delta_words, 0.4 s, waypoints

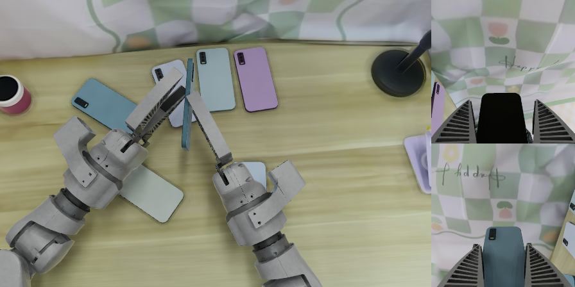R -14 613 268, -47 -16 87, 3 98 19, 68. L -48 604 302, 65 -18 74, -4 -98 -20, 94. Camera 773, 3 95 32, 100 -3 0

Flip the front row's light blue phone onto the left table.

R right 1 up 2 away 1 tipaway 0 close 16 L right 7 down 1 tipaway 0 open 2
